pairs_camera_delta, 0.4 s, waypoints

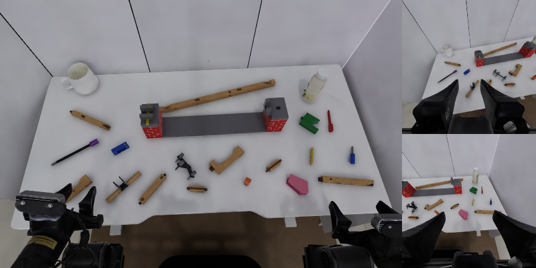R 346 163 565, -1 -55 84, 100 0 1, 100. L -263 126 558, 4 -52 85, 99 13 2, 45. Camera 834, -2 -44 -90

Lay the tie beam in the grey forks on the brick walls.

L: position x=+49 y=-124 z=+26 rotation rx=-13.5 ry=+5.0 rz=+25.2 grip=-1
